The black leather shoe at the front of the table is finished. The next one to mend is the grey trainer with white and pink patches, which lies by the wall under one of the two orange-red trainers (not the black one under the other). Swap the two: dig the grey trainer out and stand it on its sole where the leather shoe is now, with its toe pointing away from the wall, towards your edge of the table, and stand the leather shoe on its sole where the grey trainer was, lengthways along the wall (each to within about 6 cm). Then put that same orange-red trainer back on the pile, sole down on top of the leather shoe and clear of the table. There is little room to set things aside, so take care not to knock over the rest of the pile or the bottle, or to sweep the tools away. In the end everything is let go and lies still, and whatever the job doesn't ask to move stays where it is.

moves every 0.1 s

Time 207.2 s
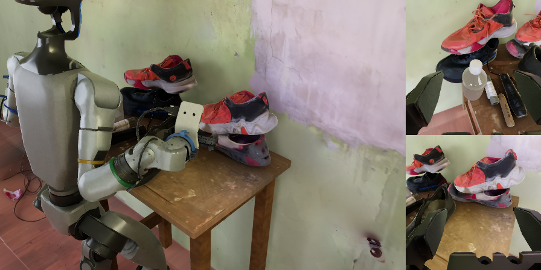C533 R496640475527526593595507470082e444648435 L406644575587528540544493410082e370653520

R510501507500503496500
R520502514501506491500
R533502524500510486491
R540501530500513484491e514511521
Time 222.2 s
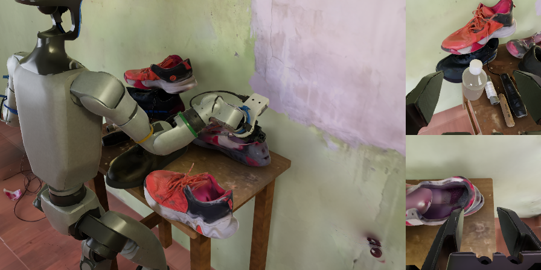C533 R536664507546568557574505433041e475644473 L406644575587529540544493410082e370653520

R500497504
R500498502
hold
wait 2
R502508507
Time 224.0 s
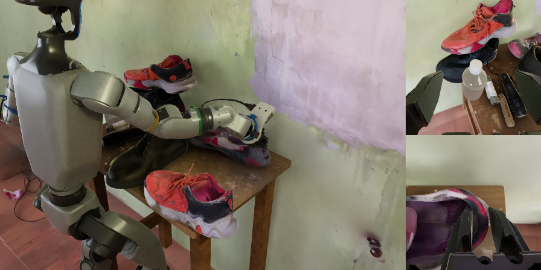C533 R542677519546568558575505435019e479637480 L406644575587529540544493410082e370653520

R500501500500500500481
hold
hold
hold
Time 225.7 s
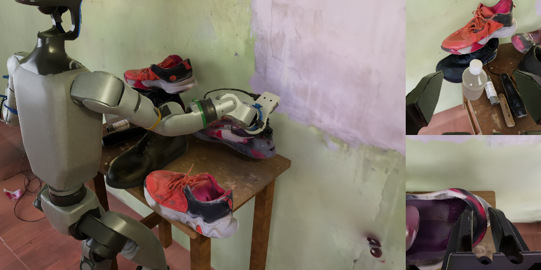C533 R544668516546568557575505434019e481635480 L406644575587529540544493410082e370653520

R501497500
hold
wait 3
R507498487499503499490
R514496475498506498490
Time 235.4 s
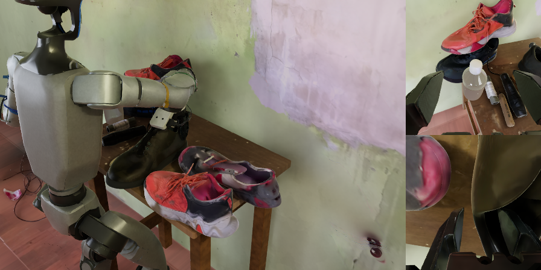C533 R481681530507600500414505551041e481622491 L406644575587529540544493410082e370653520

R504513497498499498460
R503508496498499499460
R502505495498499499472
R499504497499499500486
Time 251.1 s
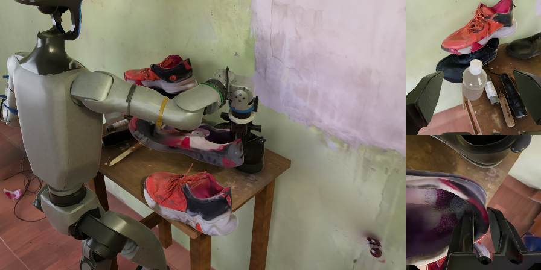C533 R520662495500598521598505480017e491616459 L406644575587529540544493410082e370653520

R464491538501475502490
R467491541503475500490
R468492544504475499490
R473491545505475496490
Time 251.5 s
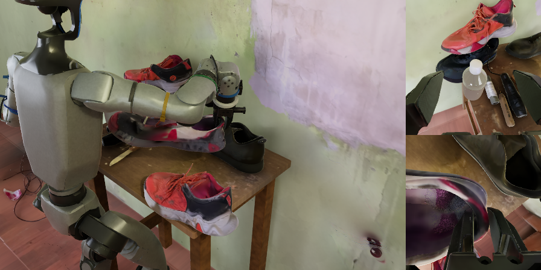C533 R511659508493597523600505506017e491615463 L406644575587529540544493410082e370653520

R475490547506476494490
R476491547507476492490
R476492547507477492490e498496526
R475494546507476491490e496496526
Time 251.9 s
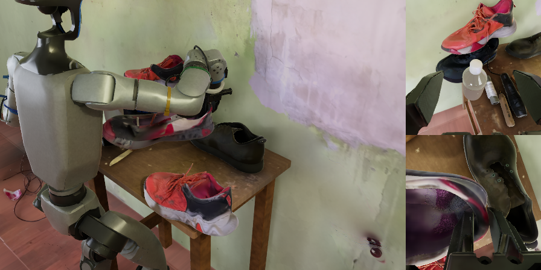C533 R502655525495595529592493538017e490615473 L406644575587529540544493410082e370653520

R471497545506476493490
R465503542505475495490
R465504539505476495490
R465515533503475495490
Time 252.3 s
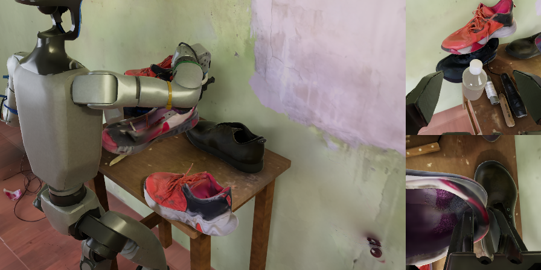C533 R490656539490594532577486562016e488615481 L406644575587529540544493410082e370653520

R464525528501475495490
R473541513497480497490
R483553501494487499490
R493549497495493500490
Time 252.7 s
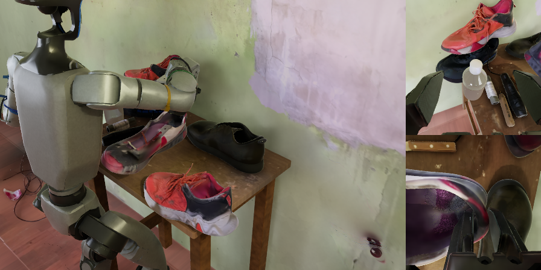C533 R482671541486596525562489577016e485621485 L406644575587529540544493410082e370653520

R495539501499496499490
R498521504
R497511504
R496502505
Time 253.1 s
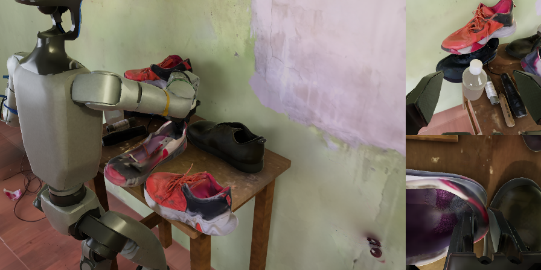C533 R482678541486596525561489578016e483625486 L406644575587529540544493410082e370653520

R495501504
R496501504
R496500504
R496500504
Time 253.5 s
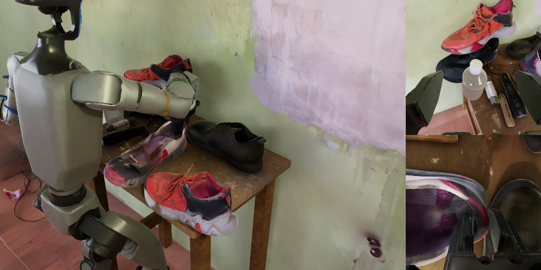C533 R481679541486596525561488579016e483626486 L406644575587529540544493410082e370653520

R496500503
R498499502
hold
hold
hold
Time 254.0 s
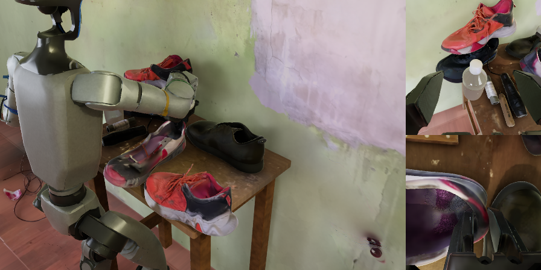C533 R481679542486596525560488579016e483626486 L406644575587529540544493410082e370653520

R500501501500500500526
R500503501500500500526
R500502501500500500521
R502502501
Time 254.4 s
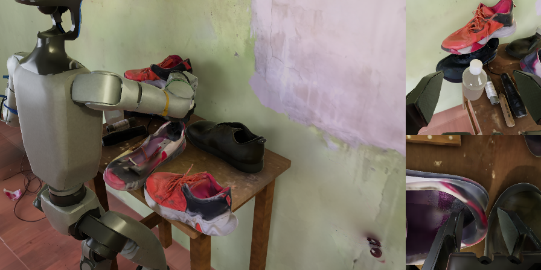C533 R480679541485596524560490580041e482626487 L406644575587529540544493410082e370653520

R502501500
hold
hold
hold
hold
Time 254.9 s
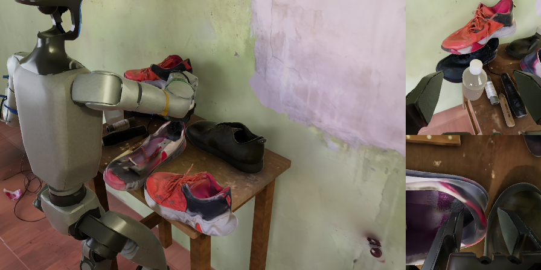C533 R480679542485596524560490579041e482626487 L406644575587529540544493410082e370653520

hold
hold
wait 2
R501487497
R502472494
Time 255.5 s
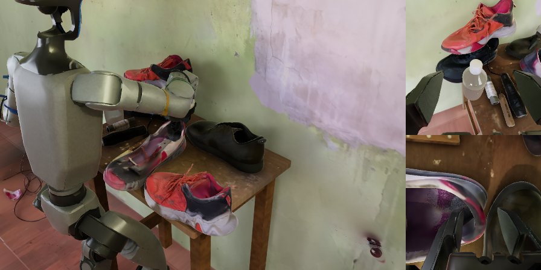C533 R482677541486596524560489579041e483625485 L406644575587529540544493410082e370653520

R509458485503506502500
R513451480507511505500
R519460475512519507500
R521472474515524509500
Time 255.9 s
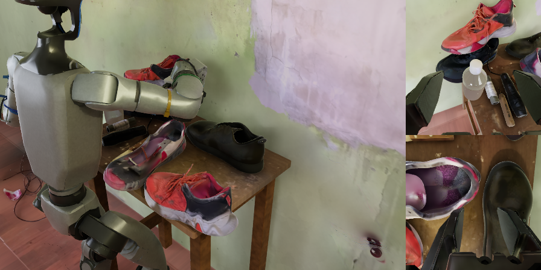C533 R488665532487594533572486568041e489620474 L406644575587529540544493410082e370653520

R524483473516528508500
R528485474517530506500
R529487472516530504500
R531488469516531503500
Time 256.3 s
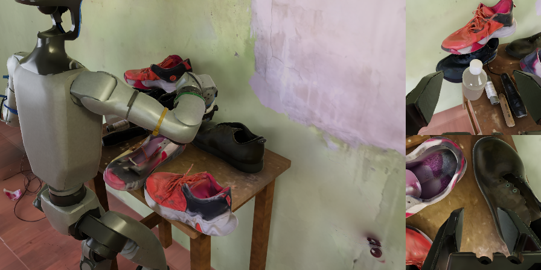C533 R497663521496587550592484535041e487625457 L406644575587529540544493410082e370653520

R532489463515532501500e481520458
R532489459514532499500
R532488454513533497500
R532488449512534495500
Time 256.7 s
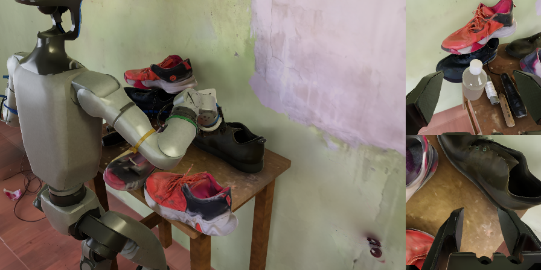C533 R506663505516579559598483495041e479632443 L406644575587529540544493410082e370653520

R525490445511533495500
R521491441509533495500
R515493438507532495500
R510496436505531495500
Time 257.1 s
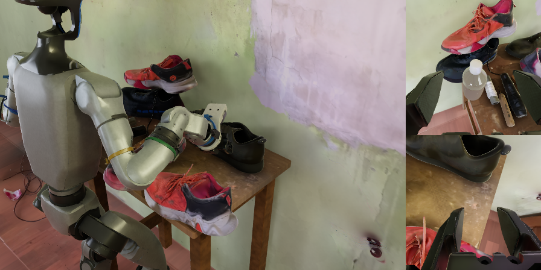C533 R512662485541573555588483456041e464638433 L406644575587529540544493410082e370653520

R502499435502530496500
R497501434499530496500
R487506435496529499500
R480510436494529501500
